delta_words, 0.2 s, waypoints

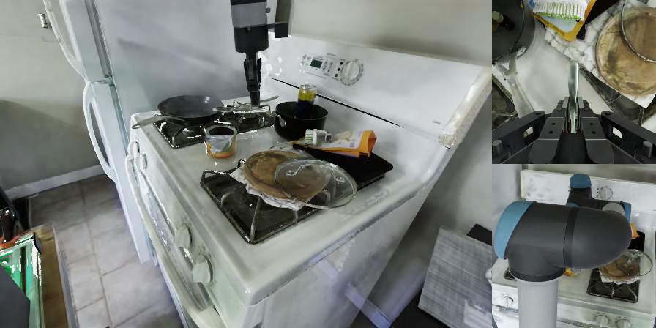R 32 184 589, 14 99 -2, -11 0 -99, 9. Camera 350, 3 54 84, 100 -5 0

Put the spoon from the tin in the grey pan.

R left 26 down 6 away 35 tipaway 0 close 9
